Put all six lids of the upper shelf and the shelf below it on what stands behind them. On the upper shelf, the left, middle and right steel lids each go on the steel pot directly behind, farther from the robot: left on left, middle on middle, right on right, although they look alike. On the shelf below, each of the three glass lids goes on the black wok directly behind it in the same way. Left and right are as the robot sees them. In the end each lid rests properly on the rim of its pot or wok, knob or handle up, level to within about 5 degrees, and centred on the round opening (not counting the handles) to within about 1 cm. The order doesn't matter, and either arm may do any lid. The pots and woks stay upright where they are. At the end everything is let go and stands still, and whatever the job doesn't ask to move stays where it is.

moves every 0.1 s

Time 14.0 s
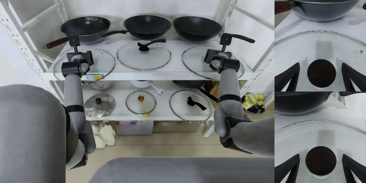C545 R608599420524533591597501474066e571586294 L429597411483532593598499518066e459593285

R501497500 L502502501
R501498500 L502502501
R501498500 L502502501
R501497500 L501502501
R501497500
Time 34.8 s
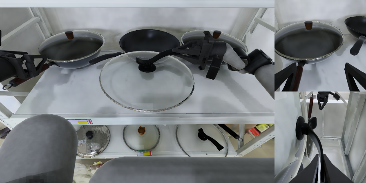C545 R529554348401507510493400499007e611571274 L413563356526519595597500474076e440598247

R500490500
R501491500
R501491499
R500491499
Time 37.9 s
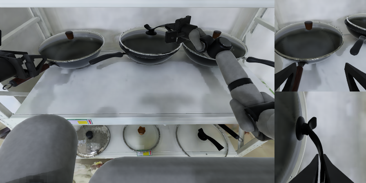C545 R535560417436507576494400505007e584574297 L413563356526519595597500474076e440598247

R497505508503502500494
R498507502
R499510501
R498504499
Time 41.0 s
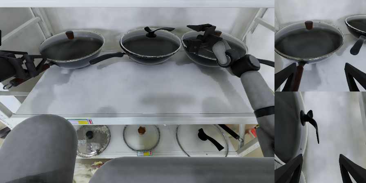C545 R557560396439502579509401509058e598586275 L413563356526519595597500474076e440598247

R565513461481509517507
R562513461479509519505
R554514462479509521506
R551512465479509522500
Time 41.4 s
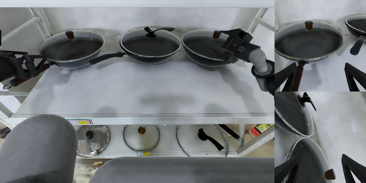C545 R582561381449507586539413530065e602592257 L413563356526519595597500474076e440598247

R543510468480509524505
R543507471481510525500
R539506472483510526505
R539505473484511527500
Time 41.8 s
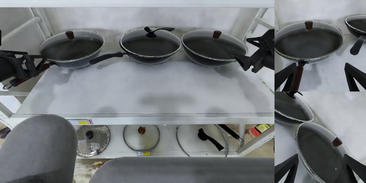C545 R600563370459512591572443540070e598597248 L413563356526519595597500474076e440598247

R535504474485511527500
R534503474486511527500e493503495
R531502476488510526500e496501498
R530502479489510524500
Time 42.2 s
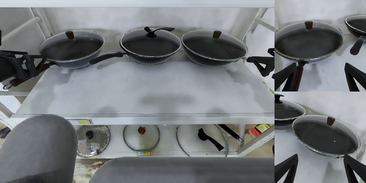C545 R614565360469516593592482534071e594599246 L413563356526519595597500474076e440598247

R523499485492508518505
R517495490496506512505
R510494495498503508500
R507497496499502505500
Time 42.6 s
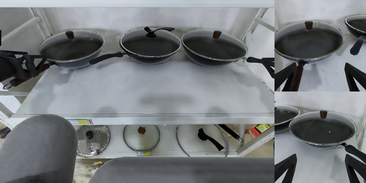C545 R620564356473518594596499528075e593599248 L413563356526519595597500474076e440598247

R504497498
R502498499
R501498500
R501498500
R501498500
R501498500
R501498499
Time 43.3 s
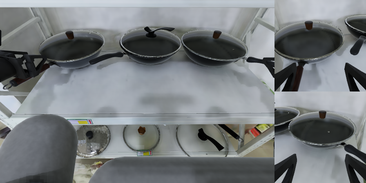C545 R621564356473518595596500528075e593599248 L413563356526519595597500474076e440598247

hold
hold
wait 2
B496501500
B491502500
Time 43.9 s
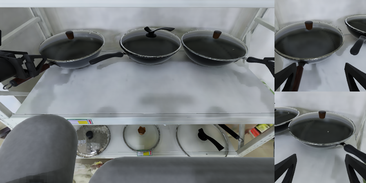C545 R621564356473518595596500527075e593599248 L413563356526519595597500474076e440598247

B486503500
B482503500
B481503500
B481503500
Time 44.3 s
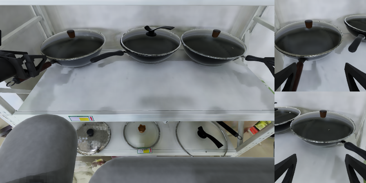C545 R621564356473518595596500527075e593599248 L413563356526519595597500474076e440598247

B481504500
B481504500
B481504500
B481504500
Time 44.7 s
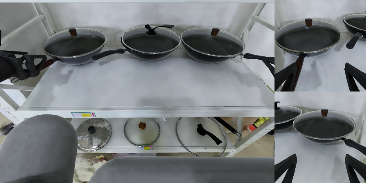C545 R621564356473518595596500527075e593599248 L413563356526519595597500474076e440598247

B481503500
B481503500
B481503500
B480504500
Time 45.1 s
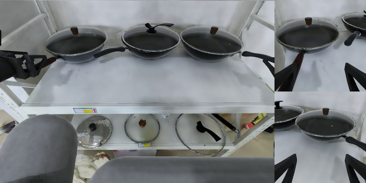C545 R621564356473518595596500527075e593599248 L413563356526519595597500474076e440598247

B480504500
B480504500
B481504500
B481504500
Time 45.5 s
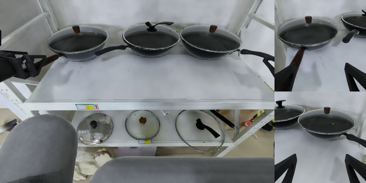C545 R621564356473518595596500527075e593599248 L413563356526519595597500474076e440598247

B481503500
B481503500
B481503500
B481504500
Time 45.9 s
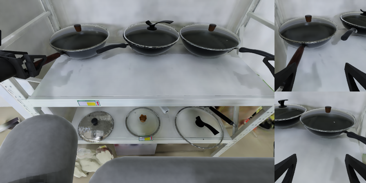C545 R621564356473518595596500527075e593599248 L413563356526519595597500474076e440598247

B481504500
B481504500
B480504500
B480503500
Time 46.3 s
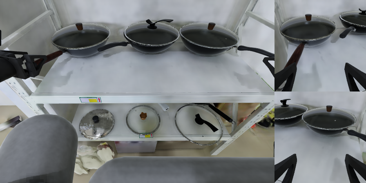C545 R621564356473518595596500527075e593599248 L413563356526519595597500474076e440598247

B480503500
B481503500
B481504500
B481504500
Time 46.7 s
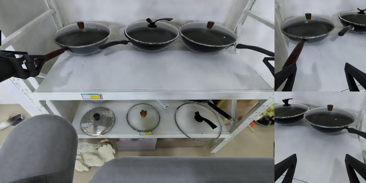C545 R621564356473518595596500527075e593599248 L413563356526519595597500474076e440598247

B481504500
B481504500
B481504500
B481503500
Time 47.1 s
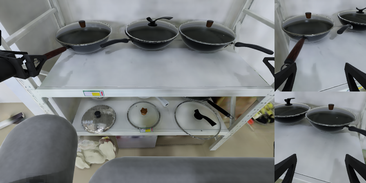C545 R621564356473518595596500527075e593599248 L413563356526519595597500474076e440598247

B481503500
B481503500
B480504500
B480504500
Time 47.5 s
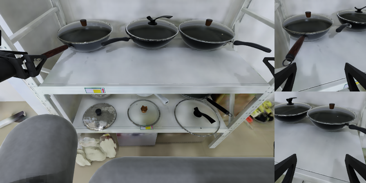C545 R621564356473518595596500527075e593599248 L413563356526519595597500474076e440598247

B480504500
B481504500
B481503500
B481503500
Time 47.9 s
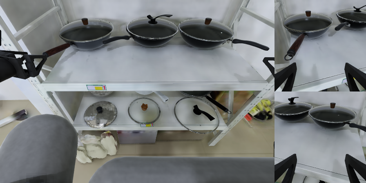C545 R621564356473518595596500527075e593599248 L413563356526519595597500474076e440598247

B481503500
B481504500
B481504500
B481504500
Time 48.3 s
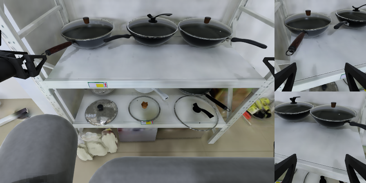C545 R621564356473518595596500527075e593599248 L413563356526519595597500474076e440598247

B481504500
B480504500
B480503500
B480503500
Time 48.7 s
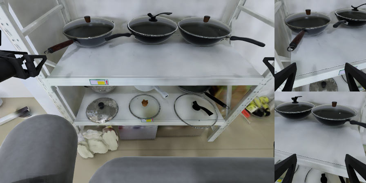C545 R621564356473518595596500527075e593599248 L413563356526519595597500474076e440598247

B481503500
B481504500
B481504500
B481504500
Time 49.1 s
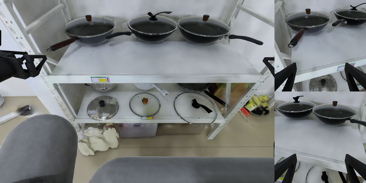C545 R621564356473518595596500527075e593599249 L413563356526519595597500474076e440598248

B486503500
B491502500
B495502500
hold
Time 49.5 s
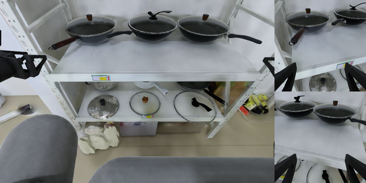C545 R621564356473518595596500527075e593599248 L413563356526519595597500474076e440598247

hold
hold
R500492500e500492501 L500492500e501493500
R500485500e500485501 L500485500e501486500
R500480500e500479500 L501479500e501480500
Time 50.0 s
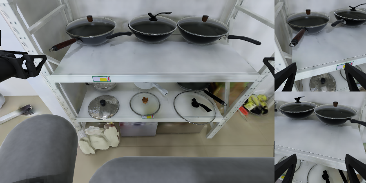C545 R621564356473518595596500528075e593599248 L413563356526519595597500474076e440598247

R501478500e500478500 L501478500e501479500
R501478501e501478501 L501477500e501478500
R501478501e499477500 L500478500e502478499
R501476501e498475500 L500477500e503476499
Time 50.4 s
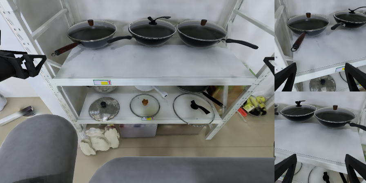C545 R621564356473518595596501527075e593599249 L413563356526519595597500474076e439598247

R501476501e499475500 L501475500e502476499
R500477501e500477500 L500476500e501478500
R500478501e500478500 L500477500e501478500
R500479501e499477500 L500479501e502478499
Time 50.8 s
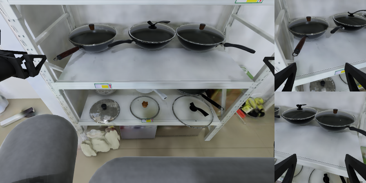C545 R621563356472518594596501528075e593599249 L413563356526519595597500474076e439598247

R501476501e498475500 L500477500e503476499
R502476501e499475500 L500475500e502476500
R501478501e499477500 L500477500e501478500
R500478501e499478500 L500477500e501478500
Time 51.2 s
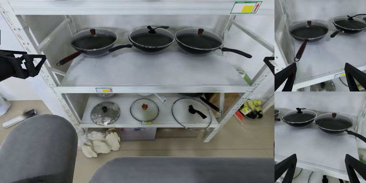C545 R621563356473518595596500527075e593599249 L413563356525519595597500474076e439598247

R500478501e500478500 L500477500e501479500
R500478501e500478501 L500478500e501479500
R500479501e498478500 L501480501e503478499
R502476501e498475500 L500477500e503476499
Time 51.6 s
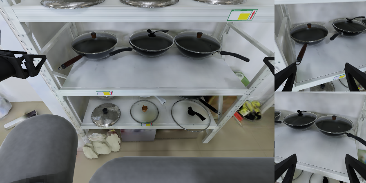C545 R621564356473518595596501528075e593599249 L413563356526519595597500474076e439598247

R501476500e499475500 L500475500e502476500
R500477500e499477500 L500477500e502478500
R500477501e500478500 L500477500e501478500
R500477501e500478501 L501477500e501478500
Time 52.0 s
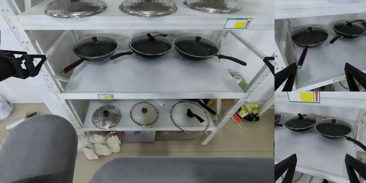C545 R621564356472518594596501528075e593599249 L413563356526519595597500474076e439598247

R500479501e498477500 L501479501e502478499
R502476501e498475500 L500477500e503476499
R501476500e499475500 L500475500e502476500
R500477500e499477500 L500476500e502478500
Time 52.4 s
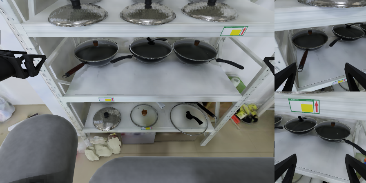C545 R621564356473518595596500527075e593599249 L413563356525519595597500474076e439598247

R500477501e500477500 L500477500e502478500
R500477501e500477500 L500477501e501478500
R500478501e500478500 L501477501e501479500
R500478501e500478500 L501478500e501479500
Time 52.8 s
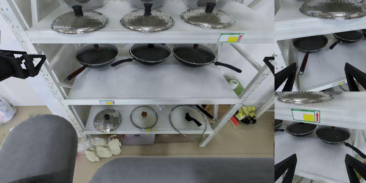C545 R621563356472517595596501528075e593599249 L413563356525519595597500474076e439598247

R500479501e499477500 L500480500e503478499
R501478501e498477500 L500479500e503478499
R502485500e499484500 L500484500e502485500
R501493500e498492499 L501493501e503492499
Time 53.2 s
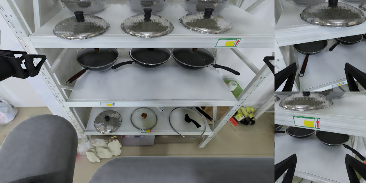C545 R621563356472517595596501528075e593599249 L413563356525519595597500474076e439598247

R501497500e498494499 L501497500e503495499
R501497501e498495499 L501498500e503496499
R501497501e498495499 L500498500e504496499
R501498500 L500498500
R501498500 L500498500e504496499
R501498500 L500497500
R501498500 L500497500e503496499
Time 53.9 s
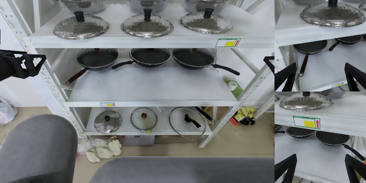C545 R621563356473518595596500528075e593599249 L413563356526519595597500474076e439598248

R500498500 L500498500e503496498
Le504496498
Le504496498
R496496506500501500500 L503496505
R492493512499502500500 L505493509501498500500
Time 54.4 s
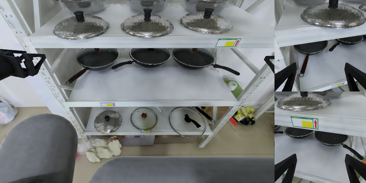C545 R621563357475518595597501526075e593598251 L413562357525519595597500475076e439597249

R480483528500504500500 L512485520501495500500
R473476540500507499500 L520479529500494500500
R465467550501507499500 L527468539501493501500
R465464554502509500500 L526462543502491501500
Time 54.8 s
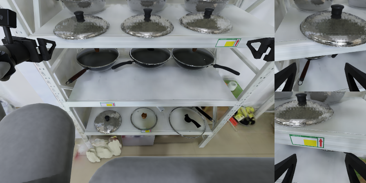C545 R610555374484520597599500516075e593595265 L421555369515520597599499485076e439595262

R463462556502509500500 L530460546502491500500
R464464556501509500500e486471557 L529460546502490500500e507475554
R465463556501510500500e481467556 L528461546501491500500e510471552
R464463556501509500500 L525465545500491500500
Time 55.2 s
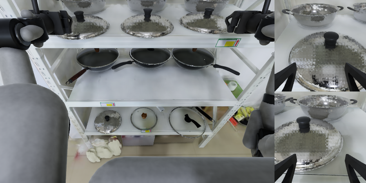C545 R596544397498520598600499502075e587585287 L432542388502520598600500498076e443586282

R465466551501508501500 L522468538501492500500
R468467545501507501500 L519473531501493499500
R475473534502505501500 L513482522501495499500
R479479525502503500500 L509488516500496500500
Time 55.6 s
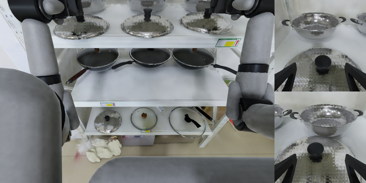C545 R585534413507520598600500493075e576573302 L439533399493519598600500507076e449578294

R488488514 L506493510
R492494508500501500500e484493508 L504495506
R497495504e488497505 L501498503
R493497503 L501500502e506501502
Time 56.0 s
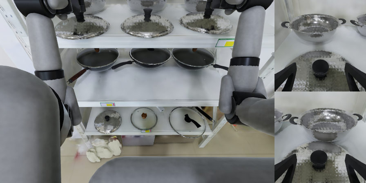C545 R584532416510519598599500490075e572570304 L440531401492519598600500508076e451576297

R495499501 Le506501501
R496500501 L503499501
R497500501 L502500500
R497500501
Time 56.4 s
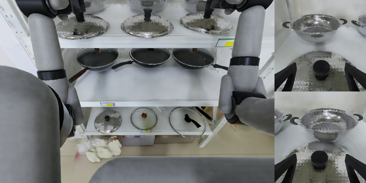C545 R583532416510519598600500490075e572570305 L440531401491519598600500509076e452576297

R497500501
hold
hold
R500504503498500500500 L501505504498500499500
R500509507496500500500 L500510507497500499500
